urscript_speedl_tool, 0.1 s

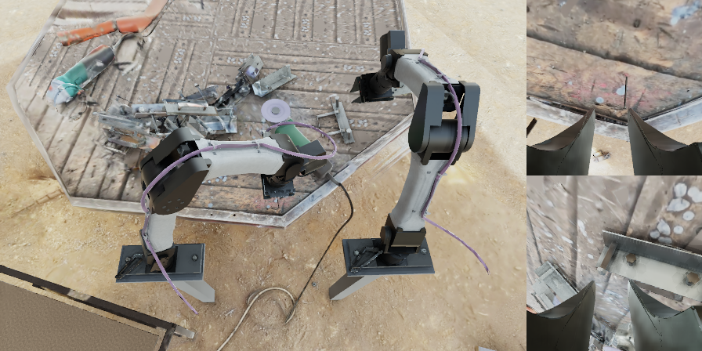R 278 767 680, -7 91 41, 12 41 -90, 31. L 17 815 365, -14 94 30, 99 10 14, 31. Camera 862, -1 89 46, 100 2 0

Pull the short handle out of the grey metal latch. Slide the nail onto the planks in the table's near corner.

speedl(in_tool([0.000, 0.000, 0.000, 0.00, 0.00, 0.00]), a=5) # right
rq_move(164) # right
speedl(in_tool([0.018, 0.014, -0.038, -0.08, 0.03, -0.05]), a=5) # left
rq_move(163) # left
